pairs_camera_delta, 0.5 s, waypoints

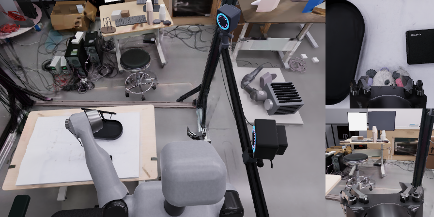R 210 111 1339, -22 -63 75, 97 -20 11, 88. L -470 243 1323, -1 56 83, 14 82 -55, 72. Camera 1307, 0 -56 -83

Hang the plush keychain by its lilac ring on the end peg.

L: position x=+6 y=+21 z=+29 rotation rx=+0.1 ry=+0.3 rz=+0.0 grip=-28
